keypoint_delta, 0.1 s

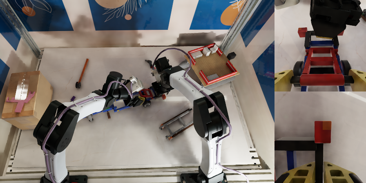R 122 864 476, -9 97 23, 93 0 38, 8. L 17 821 438, 79 52 31, 35 1 -94, 67. Camera 905, 0 88 48, 100 0 0

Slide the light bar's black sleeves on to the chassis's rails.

R500500500508500503492500497 L500503499484501538512503462
